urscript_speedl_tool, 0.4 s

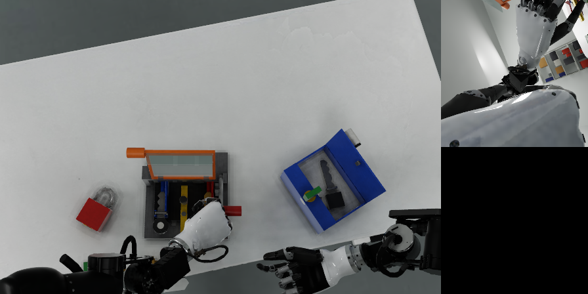R 81 1090 57, -94 -24 23, -32 84 -44, 24, tips -19 117 200, -20 167 220, -32 110 174, -53 115 167, -72 125 156. L -29 1223 138, -5 99 12, 90 -1 43, 39, tips 30 110 190, 32 184 200, 39 126 148, 60 131 142, 81 134 135. Camera 1276, 0 97 25, 100 0 0

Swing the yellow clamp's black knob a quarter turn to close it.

speedl(in_tool([0.000, 0.000, 0.000, 0.00, 0.00, 0.00]), a=5) # right
rq_move(174) # right
set_thumb([0.000, 0.000, 0.000]) # right
set_index([0.000, 0.000, 0.000]) # right
set_middle([0.000, 0.000, 0.000]) # right
set_ring([0.000, 0.000, 0.000]) # right
set_little([0.000, 0.000, 0.000]) # right
speedl(in_tool([-0.004, -0.013, -0.085, -0.12, -0.12, -0.10]), a=5) # left
rq_move(119) # left
set_thumb([0.000, 0.000, 0.000]) # left
set_index([0.000, 0.000, 0.000]) # left
set_middle([0.000, 0.000, 0.000]) # left
set_ring([0.000, 0.000, 0.000]) # left
set_little([0.000, 0.000, 0.000]) # left
